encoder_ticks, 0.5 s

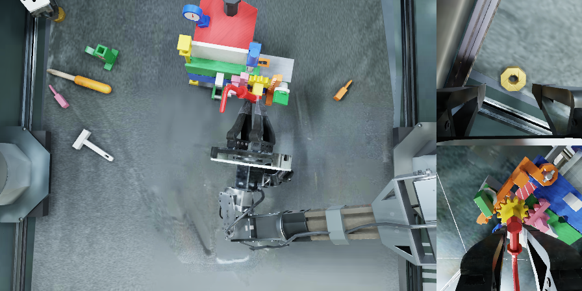R joints 14 38 5 -76 107 -85, 116 -61 160, 99 -15 3, 13 75 -64, 17. L joints 75 17 18 2 56 48, 375 380 43, -1 1 -100, -90 -44 0, 54. Camera 2 -2 719, 8 1 -100, -1 -100 -1
2203,2485,2109,1186,3262,1085,17,2899,2237,2249,2066,2680,2592,54

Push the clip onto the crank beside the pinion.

2206,2486,2108,1187,3263,1086,28,2899,2237,2249,2066,2680,2592,54
